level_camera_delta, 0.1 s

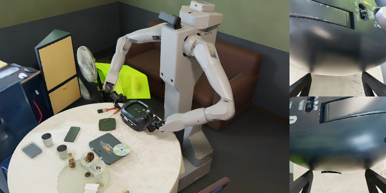R -165 1291 1735, 67 60 -42, -68 28 -68, 73. L 38 1290 1519, -40 53 75, 71 -34 62, 71. Camera 1364, 0 56 83, 100 0 0

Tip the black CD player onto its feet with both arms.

R501495498497498498499 L499497498501499501499
